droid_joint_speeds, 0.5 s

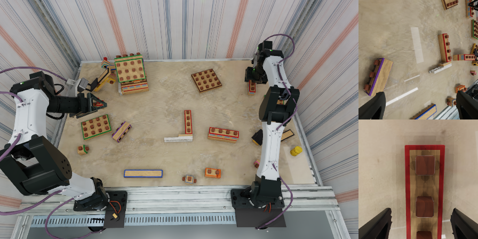R joints -7 151 143 -65 0 2, 566 -388 36, 29 -4 -96, -17 -98 -1, 57. L joints 22 88 78 -76 48 22, 302 295 217, 33 -66 -67, -15 -74 65, 69. Camera -113 -6 845, 49 0 -87, -2 -100 -1

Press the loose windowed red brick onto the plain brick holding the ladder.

[0.00, 0.02, 0.01, 0.00, 0.00, 0.00, 0.37, 0.00, 0.00, 0.00, 0.00, 0.00, 0.00, 0.23]
